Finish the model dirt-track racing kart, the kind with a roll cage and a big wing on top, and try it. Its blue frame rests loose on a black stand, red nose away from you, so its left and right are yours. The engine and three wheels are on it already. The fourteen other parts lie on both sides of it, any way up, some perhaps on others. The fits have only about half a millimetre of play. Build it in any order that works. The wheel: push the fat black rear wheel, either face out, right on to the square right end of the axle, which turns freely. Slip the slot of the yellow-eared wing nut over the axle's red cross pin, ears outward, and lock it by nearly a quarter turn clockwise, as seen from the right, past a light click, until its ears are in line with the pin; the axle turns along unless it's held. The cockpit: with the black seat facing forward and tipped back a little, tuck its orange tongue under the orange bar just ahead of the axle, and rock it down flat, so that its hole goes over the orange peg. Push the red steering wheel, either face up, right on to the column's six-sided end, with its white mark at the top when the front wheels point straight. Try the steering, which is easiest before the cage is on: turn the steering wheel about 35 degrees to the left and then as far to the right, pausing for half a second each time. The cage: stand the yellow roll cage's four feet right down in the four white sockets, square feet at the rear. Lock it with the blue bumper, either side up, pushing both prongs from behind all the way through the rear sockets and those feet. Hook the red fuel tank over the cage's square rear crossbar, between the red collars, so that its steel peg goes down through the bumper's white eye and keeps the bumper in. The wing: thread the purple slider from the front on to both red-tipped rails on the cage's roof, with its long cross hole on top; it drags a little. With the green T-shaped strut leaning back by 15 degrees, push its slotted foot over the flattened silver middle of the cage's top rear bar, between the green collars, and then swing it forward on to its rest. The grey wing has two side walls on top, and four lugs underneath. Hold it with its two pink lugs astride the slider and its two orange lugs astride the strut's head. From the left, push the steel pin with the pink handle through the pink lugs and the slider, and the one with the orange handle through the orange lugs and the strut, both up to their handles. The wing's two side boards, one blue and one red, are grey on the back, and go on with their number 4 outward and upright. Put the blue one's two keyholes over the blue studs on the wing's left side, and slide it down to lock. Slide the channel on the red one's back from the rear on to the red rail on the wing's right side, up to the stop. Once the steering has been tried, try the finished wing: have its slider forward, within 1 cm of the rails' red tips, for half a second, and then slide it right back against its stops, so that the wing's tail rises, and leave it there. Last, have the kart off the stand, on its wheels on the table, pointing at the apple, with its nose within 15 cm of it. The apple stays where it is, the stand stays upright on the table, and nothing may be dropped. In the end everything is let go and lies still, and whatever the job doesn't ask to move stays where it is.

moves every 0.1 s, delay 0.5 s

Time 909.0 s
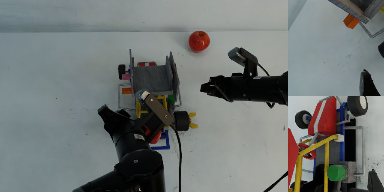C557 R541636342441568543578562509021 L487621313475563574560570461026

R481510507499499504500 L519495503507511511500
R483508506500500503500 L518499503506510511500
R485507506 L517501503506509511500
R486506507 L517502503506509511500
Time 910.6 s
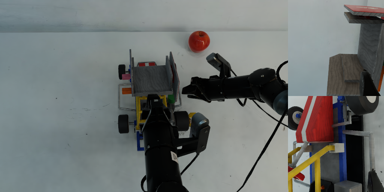C557 R531652350433566533571570504021 L505611318492526596504597474026

R497498501 L500506502
R498499500 L500504501
hold
hold
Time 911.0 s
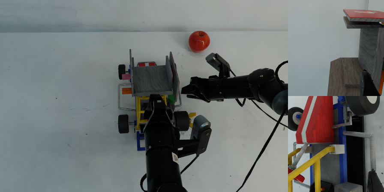C557 R530652350432566533571571504021 L506612318493525597501597475026

hold
hold
R495505502 L499502507
R491508504 L499503513
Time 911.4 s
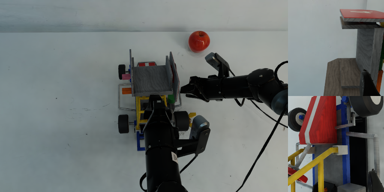C557 R530651351432565533570571505021 L506613319493525596501597475026

R489510506 L499504515
R490509506 L500501514
R493506506 L502498511
R494505505 L502497509
R494504505 L502497509
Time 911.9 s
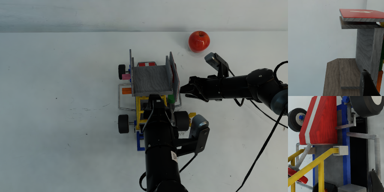C557 R528653351432565533570571505021 L505614320493526596500597474026

R494504505 L501497509
R494505505 L501497510
R496503504 L502497507
R498502503 L502496504
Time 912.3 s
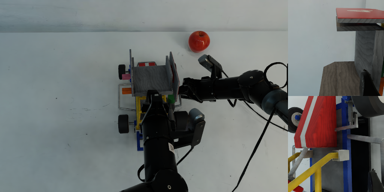C557 R526655352432565533570571504021 L505616324493526596500597474026

R499500502 L502496502
L502495501
L502495501
L502495501
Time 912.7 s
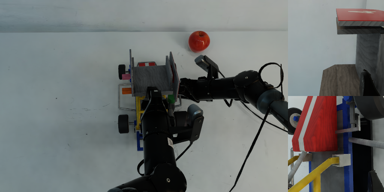C557 R524657353432565533570571505021 L505617327493526596500596474026

L501496501
L500498500
hold
R500500500500501500479 L500499500500499499474
R500500500500501500479 L500499500500499499474
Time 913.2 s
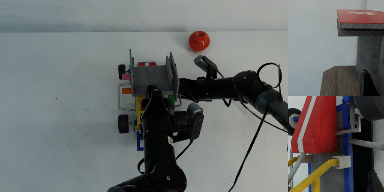C557 R523657354432565533570571505021 L505616327493526596500597474026

R500500500500501500493 L500499500500499499489
L499500500500499500491
L499500500500500500490
L500500500500500500490
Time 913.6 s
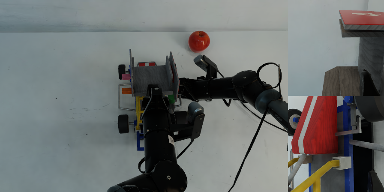C557 R523657354432565533570571505015 L505616328493526596501597474019

hold
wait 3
L500501501502500500490
L500502503504500500490
L500502503503500500490
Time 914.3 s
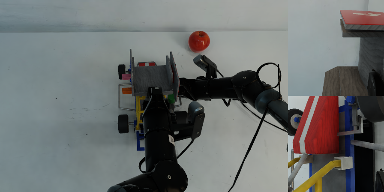C557 R523657354432565534570571506006 L505616328493526596501597474010

L500502502
L500501502
L500501502
L500501502
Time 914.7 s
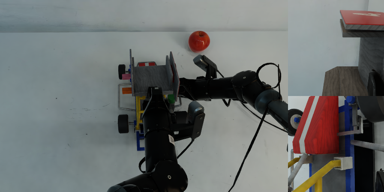C557 R523657354432565534570571506006 L505616328493525597502597475010

L500502502
L500502502
L500501502
L500498499496500500490
L500496497491500500490
L501494496488501500490
L501492494487501499490
L500492493487502499490
L500493493487502499490
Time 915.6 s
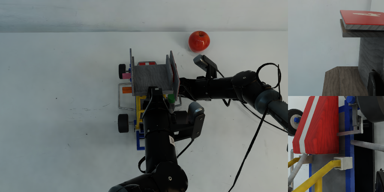C557 R523657354432565534571571505006 L505616328493524597501597476010

L501494492488502499490
L501494492489502499490
L501495492490501500490
L500495491491501500490
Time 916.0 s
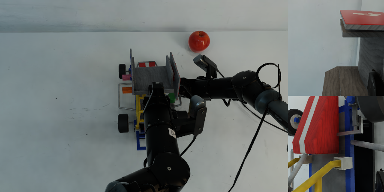C557 R523657354432565534571571505006 L505614328492534594501594466010

L500496490492501500490
L500496490492501500490
L500496490493501500490
L500496489493501500490
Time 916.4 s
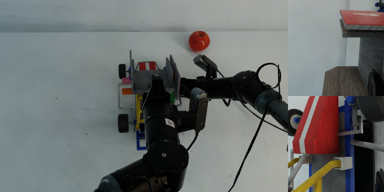C557 R523657354432565534571571505005 L505612327493545589503589455010

L500498487496501500490
L500499486499501500490
L501499486
L501500486501501500490
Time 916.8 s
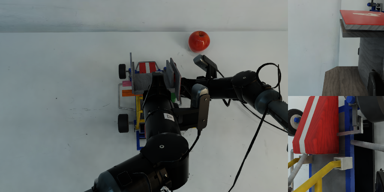C557 R523657354432565534571571505005 L506611325493551586503586449010

L501500485
L501500486501501500490
L501501487
L501501486
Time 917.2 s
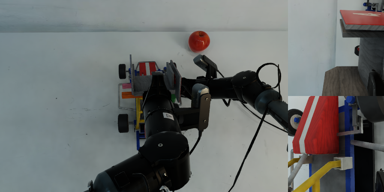C557 R523657354432565534571571505005 L506610323493553584504585447010

L501500487
L501500489
L501500490
L501500490
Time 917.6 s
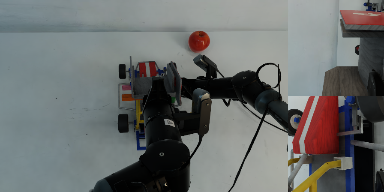C557 R523657354432565534571571505005 L506610322493551585504586449010

L501500490
L501500490
L501500491
L501500492
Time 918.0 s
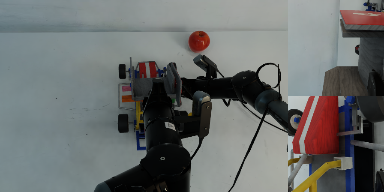C557 R523657354432565534570571505005 L506610321493551586503586449010

L501500494
L501500494
L501500494
L500500497
L500500500498502499490
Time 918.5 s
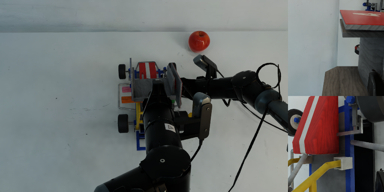C557 R523657354432565534570571505005 L506610320493551586503586449010

L500499501497502499490
L500499503497502499490
L500499505496502500490
L500499506496501500490
L500500507496501500490
L500501506
L501501505
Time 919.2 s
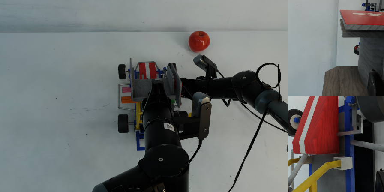C557 R523657354432565534570571505005 L505610320494552585503585448010

L501501504500500500517
L501501504500501500517
L501501504500501500512
L501501504
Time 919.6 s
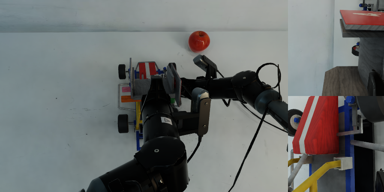C557 R523657354432565534570571505006 L505610321495555583503583445010

L500501504
L501501503
L501500503
L502500502
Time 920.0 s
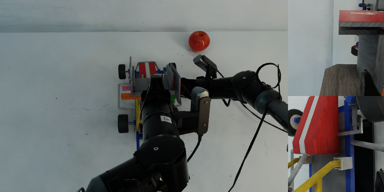C557 R523657354432565534570571505006 L505610321495556583503583444025

hold
hold
hold
hold
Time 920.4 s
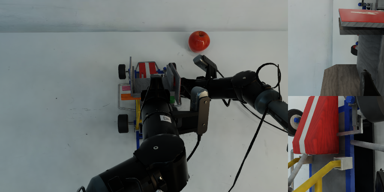C557 R523657354432565534570571505006 L505610321494556583503583444026

hold
R500500500500499500518
R500500500500499500518
R500500500501499499512
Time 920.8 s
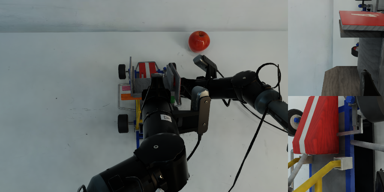C557 R523657354432565534570571505006 L505610322495556583503583444026

R500497500503497498500
R500497500503497499500
R500497500503497499500
R500497500503498499500
R500497500
R500498500
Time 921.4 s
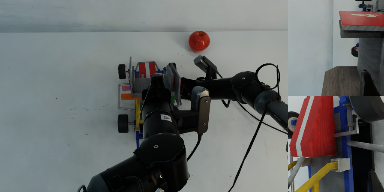C557 R523658354432565534570572500022 L506610322495556583503583444026

R500498500
R500498500
R500498500
hold
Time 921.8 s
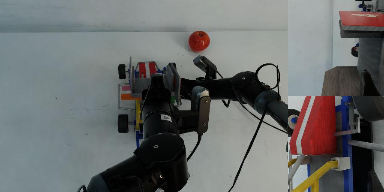C557 R523658354432565534570571504022 L506610322495556583503583444026

hold
hold
hold
R501499500 L500494491
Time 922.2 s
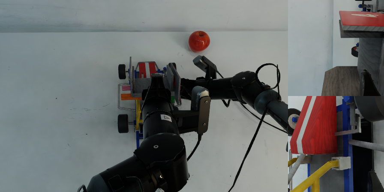C557 R523658354432565534570571505022 L506610322495556583503583444026

R502498499 L500488482
R502497499 L504475482499501496500
R503498499 L509463484498503492500
R503498499 L508465489498503491500
R504498499 L505470500497501487500
R505498499 L503475510494499483500
R506497498 L500480517492496479500
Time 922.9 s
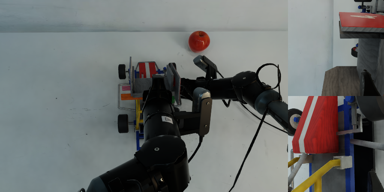C557 R523657353432565534570571505022 L506609320496556583503583444026

R506497497 L498485521491495478500
R507496496 L498492520490494479500
R507496496 L497495520490493480500
R507496496 L496497519490493480500
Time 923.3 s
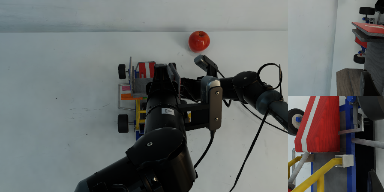C557 R523656353432565534570571505022 L509598318504558581512581442026

R507496496 L495498519490492479500
R507495494499499498500 L494499518490492478500
R508495493 L494499518490492478500
R508495493499499496500 L493499518489492478500
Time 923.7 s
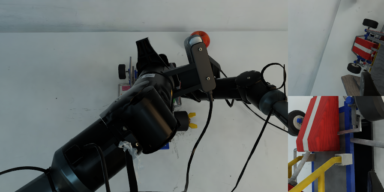C557 R525655353432565535570571504022 L508592326513563576535569437026

R509496493498499496500 L493499519489491478500
R508498493498500495500 L492500518489491478500
R507499493498500495500 L491502517488491478500
R506500493499501495500 L490503516488492478500
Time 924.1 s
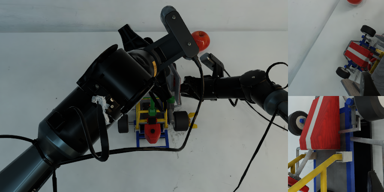C557 R527653352432565535570571504022 L505592333520567571555552435026

R504501494499501495500 L490503516488492479500
R503502496499501494500 L489503516488492479500
R503502497500501494500 L489503516488491479500
R503501497500501494500 L487505515487492479500
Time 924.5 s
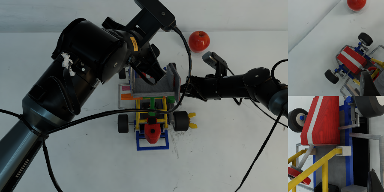C557 R528650350435567535573568505022 L501592340529569566572530437026

R503501497500501494500 L486506515487492479500
R502501497500501494500 L485508514486492479500
R502502497500501494500 L485509513486492479500
R502502497501502495500 L484511512486493479500
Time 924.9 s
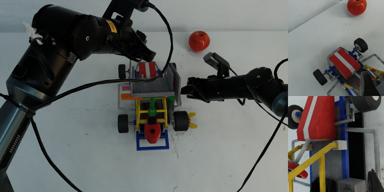C557 R530650348438570535576565503022 L496593346538569561583504444026

R502502497501502495500 L484513512486493480500
R502502497501502495500 L483519511484494480496
R502501497501501494500 L482524510483494480500
R502501497502501494500 L482532507482494481500
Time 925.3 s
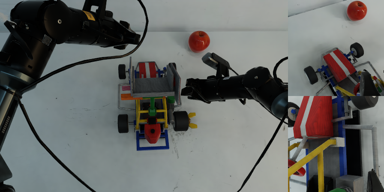C557 R530649347442573535579561503022 L489595353547567557586478454026

R502501497502501494500 L483537505481494482500
R502501498502501496500 L491526501487497488500
R502501498501501496500 L494528498488498490500
R502501498501502497500 L495532494488499491500
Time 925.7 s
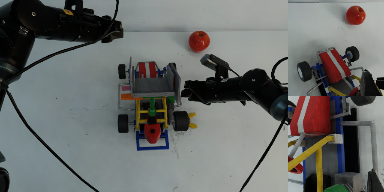C557 R530650346446576536582558503022 L482599358557563553582453467023

R501501498502502496500 L495538493487499491500
R501501498502501496500 L496543490487500494500
R501501499502501496500 L498543487488501496500
R502501499502501496500 L500542485489502497500
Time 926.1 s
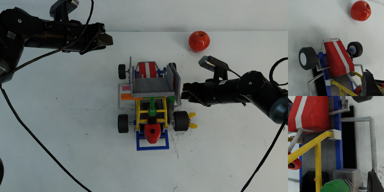C557 R530649345449577538584554504022 L475610360564561547575435483022

R502501499501501497500 L501531488493501498500
R501501499502501497500 L502530486493502499500
R501501498502501497500 L504531483494503500500
R501501498502501497500 L505532481493504500500
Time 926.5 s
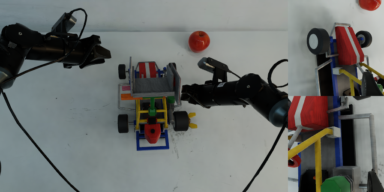C557 R530649343452578539586552503022 L473622358568562539569428495022

R501500499502501497500 L505529482494503500500
R501500500 L506523483495503500500
R501501500 L506518485497503500500
R501501500 L505514487498503500500
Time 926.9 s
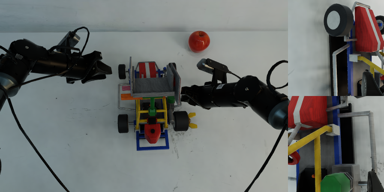C557 R530649342453579540587550503022 L473634353569565532569427501022

L506511488498503500500
R501501501 L507508490498503500500
R501500501 L507506490498503500500
R501500501 L507506490499503500500
